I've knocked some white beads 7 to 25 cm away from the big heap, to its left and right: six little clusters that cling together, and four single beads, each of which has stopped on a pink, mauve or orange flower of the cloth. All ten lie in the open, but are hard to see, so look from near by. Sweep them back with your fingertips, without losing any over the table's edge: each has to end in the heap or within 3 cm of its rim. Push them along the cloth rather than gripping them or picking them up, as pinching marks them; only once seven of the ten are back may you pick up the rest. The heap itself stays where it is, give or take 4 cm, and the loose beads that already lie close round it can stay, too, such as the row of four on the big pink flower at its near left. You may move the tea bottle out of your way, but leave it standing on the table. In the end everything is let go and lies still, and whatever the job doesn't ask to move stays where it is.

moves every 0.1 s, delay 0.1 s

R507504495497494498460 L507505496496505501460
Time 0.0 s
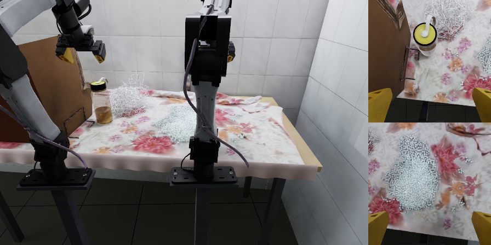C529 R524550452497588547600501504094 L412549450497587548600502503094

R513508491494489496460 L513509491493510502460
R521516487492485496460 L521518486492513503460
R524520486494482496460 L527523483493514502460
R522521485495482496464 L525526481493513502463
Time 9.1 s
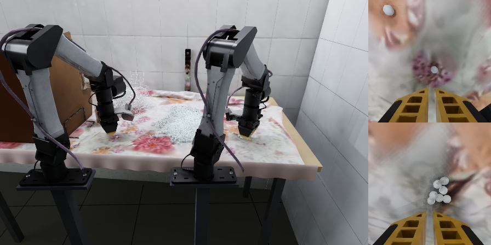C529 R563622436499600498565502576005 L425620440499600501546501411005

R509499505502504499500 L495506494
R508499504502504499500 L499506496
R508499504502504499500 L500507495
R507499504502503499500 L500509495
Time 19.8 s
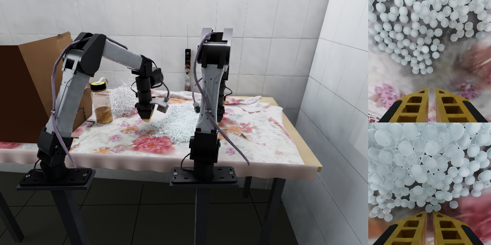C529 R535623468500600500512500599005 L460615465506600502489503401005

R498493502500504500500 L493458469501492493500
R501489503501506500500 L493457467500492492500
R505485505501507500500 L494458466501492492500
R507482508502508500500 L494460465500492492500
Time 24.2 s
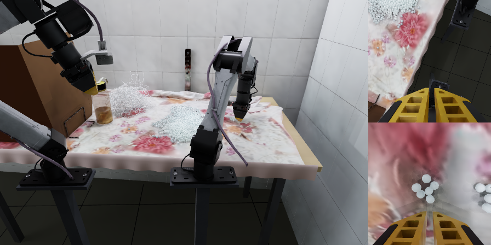C529 R565622477500600500547500588005 L438559397539591514534500406005

hold
R498501501500499500500
R495502502500498500500
R490502505500497500500
R485501507500495500500
R479501510499493500500
R472501513500491500500
R467501515500490500500
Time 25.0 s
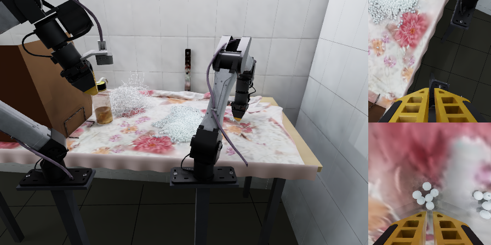C529 R561623479500600500543500590005 L438559397539591514534500406005

R464500514500489500500
R462501513500489500500
R461500512500489500500
R462500511499489500500
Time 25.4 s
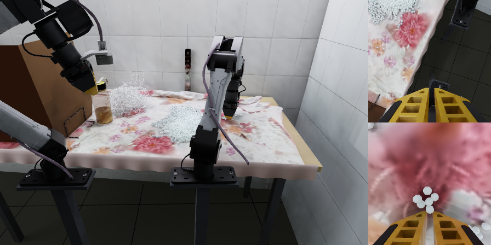C529 R550623483500600501533500594005 L438559397539591514534500406005

R462501510499489500500
R464500509500490500500
R466500507500490500500
R471500505500492500500
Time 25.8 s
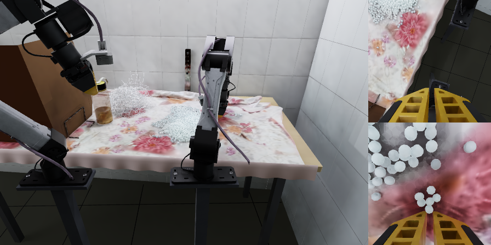C529 R541623486500600500524500597005 L438559397539591514534500406005

R475500503500493500500
R480500502500494500500
R484500501499495500500
R492493501501497499500
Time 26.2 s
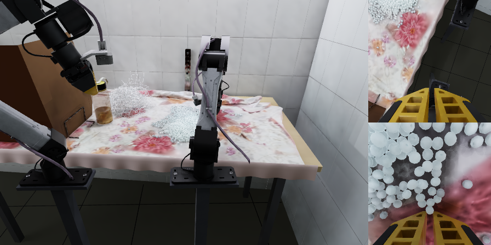C529 R535623488500600500519500598005 L438559397539591514534500406005

R498486502504499499500
R512478510506500498500
R525470516507501497500
R534470524508501497500
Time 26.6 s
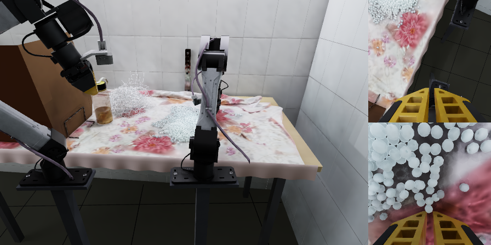C529 R536619490500600504519496598005 L438559397539591514534500406005

R540482524507500497500
R535497519503499498500
R519505508500497499500
R513508507500497499500
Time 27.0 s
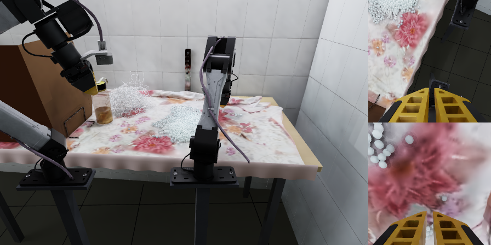C529 R549615498503599511523489597005 L438559397539591514534500406005

R511507509501497498500
R513508510502498499500
R513509508
R512507507502498499500
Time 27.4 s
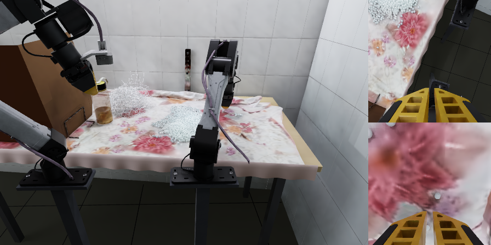C529 R552618500503599512523488596005 L438559397539591514534500406005

R507504507502498499500
R503504505501497499500
R502506504
R502508503
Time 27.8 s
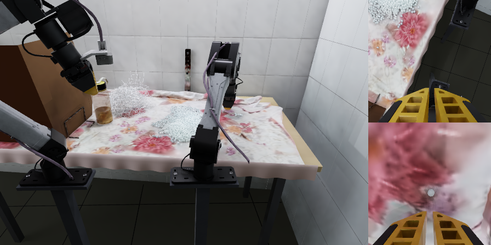C529 R554620502504599513523486596005 L438559397539591514534500406005

R502509502
R502508501
R501506500
R500505499
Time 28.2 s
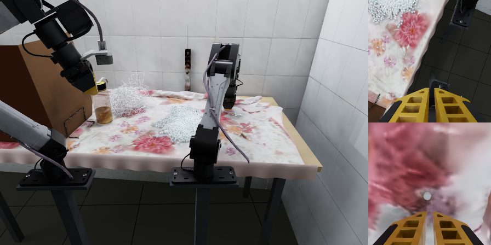C529 R555622503504599514523486596005 L438559397539591514534500406005

R500503499
R500503499
R500503499
R500503499
R500503499
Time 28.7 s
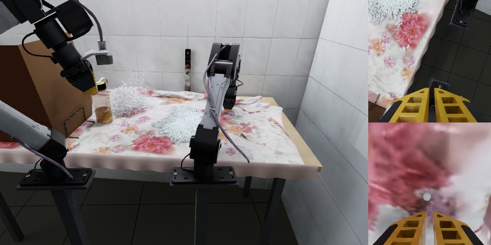C529 R555622503504599514522486596005 L438559397539591514534500406005

R500502499
R500502499
hold
hold
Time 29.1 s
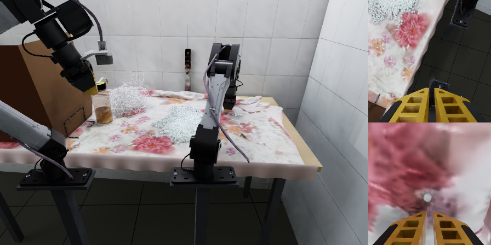C529 R555622503504599513521486597005 L438559397539591514534500406005

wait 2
R496502499
R493503499500499500500
R486503500500498500500
R480501501499496500500
R475498504499495500500
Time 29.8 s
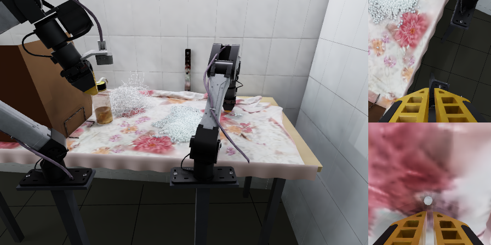C529 R555624503504599514521486597005 L438559397539591514534500406005

R468498506499493500500
R463498507500492501500
R465498506500493501500
R469498504500494500500
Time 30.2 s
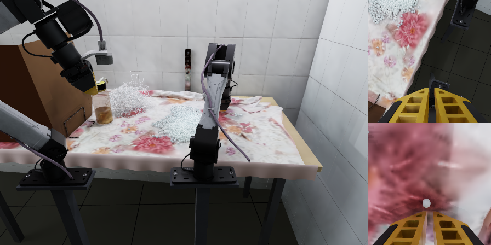C529 R547623505503599514514486598005 L438559397539591514534500406005

R470498503500494500500
R468498503499493500500
R465498502499493501500
R464498502499493501500
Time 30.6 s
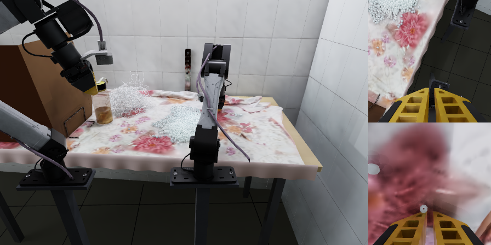C529 R540623507503599514508485599005 L438559397539591514534500406005

R467498502500493501500
R468498501499493501500
R468499500499494501500
R467499500499493500500
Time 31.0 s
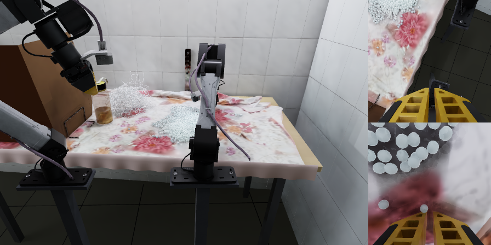C529 R533623508502599515502485599005 L438559397539591514534500406005

R467498500499493500500
R469499498499494500500
R471499499500494500500
R477499498499495500500
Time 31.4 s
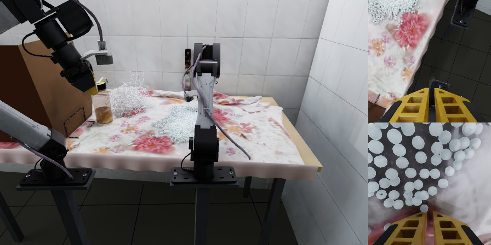C529 R524623509501599515496485599005 L438559397539591514534500406005

R480499497499496500500
R489493495499502501500
R497487494498508501500
R513481491498512501500
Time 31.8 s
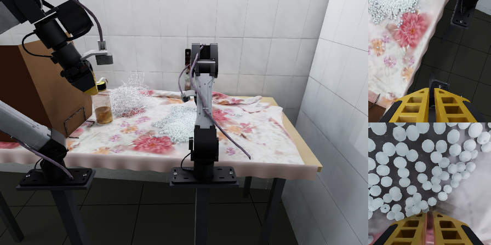C529 R521623509501599514494486599005 L438559397539591514534500406005

R524475490499515501500
R526473497503513501500
R533470497504513500500
R534468495505512500500
